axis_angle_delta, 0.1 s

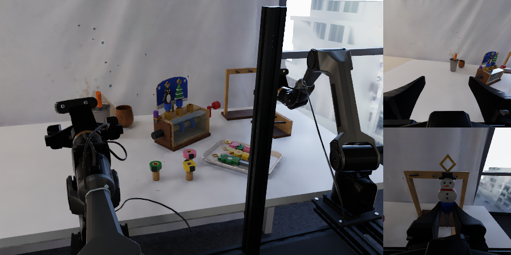R 607 -347 155, 99 6 -9, 6 -100 -1, 24. L 181 327 222, 98 15 -11, 15 -99 2, 100. Camera -578 232 528, 90 -20 -40, -22 -98 0

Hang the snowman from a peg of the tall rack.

right position: 2.4 -1.7 -1.8; rotation: 0.24 -0.03 -0.97 1.6; gripper: 1.3
